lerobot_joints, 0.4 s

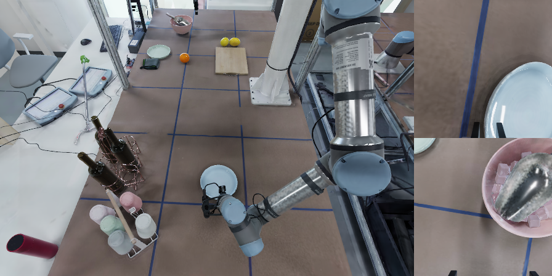R joints 82 -84 93 -90 137 4, 540 -701 191, -2 7 -100, 15 -99 -7, 88. L joints -69 -82 -54 -190 -148 -67, 328 777 29, 7 -45 -89, 15 -88 46, 24. Camera 387 1126 1004, 2 -58 -81, -100 -4 0
{"right_j1.pos": 81.8, "right_j2.pos": -84.2, "right_j3.pos": 93.2, "right_j4.pos": -90.0, "right_j5.pos": 137.4, "right_j6.pos": 4.0, "right_grip.pos": 100, "left_j1.pos": -68.5, "left_j2.pos": -82.0, "left_j3.pos": -53.8, "left_j4.pos": -190.4, "left_j5.pos": -148.2, "left_j6.pos": -67.0, "left_grip.pos": 27}

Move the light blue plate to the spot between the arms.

{"right_j1.pos": 81.8, "right_j2.pos": -84.2, "right_j3.pos": 93.2, "right_j4.pos": -90.0, "right_j5.pos": 137.4, "right_j6.pos": 4.0, "right_grip.pos": 100, "left_j1.pos": -67.8, "left_j2.pos": -82.2, "left_j3.pos": -53.6, "left_j4.pos": -190.8, "left_j5.pos": -147.4, "left_j6.pos": -67.5, "left_grip.pos": 0}
